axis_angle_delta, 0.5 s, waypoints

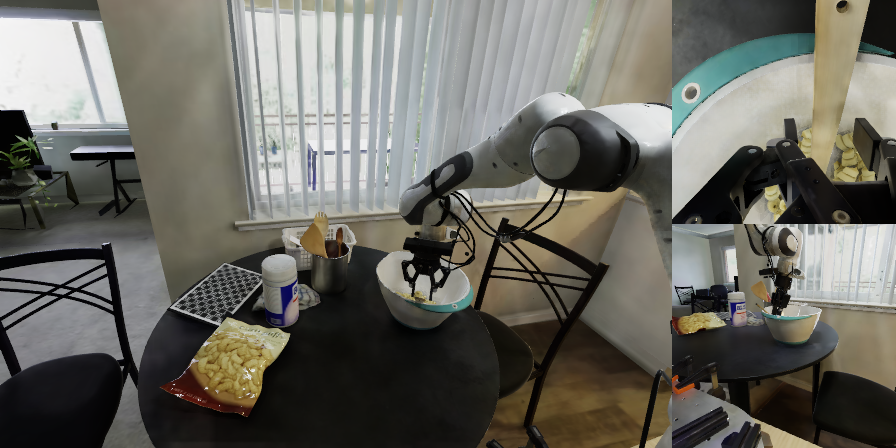R 587 47 148, -24 14 -96, 59 80 -3, 46. Camera -89 521 736, 87 -26 -42, -28 -96 2

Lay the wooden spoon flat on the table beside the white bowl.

position: -0.3 0.6 -1.6; rotation: 0.99 -0.14 -0.04 1.9; gripper: 4.5
